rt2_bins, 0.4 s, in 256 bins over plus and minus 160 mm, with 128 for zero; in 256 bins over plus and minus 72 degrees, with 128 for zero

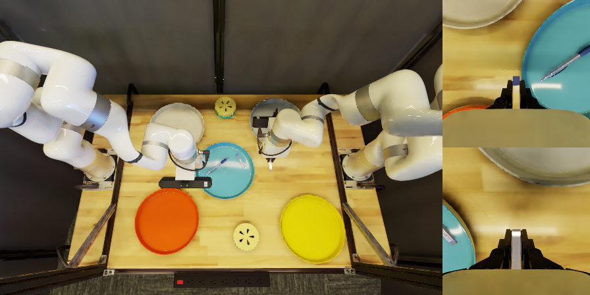R 31 -171 53, -9 1 -100, 0 -100 -1, 10. L -18 153 79, 3 1 -100, 0 -100 -1, 9. Camera -306 39 1015, 37 -1 -93, 0 -100 0

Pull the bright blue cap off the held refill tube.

0 127 122 105 128 128 128 243 134 180 101 128 128 128 245
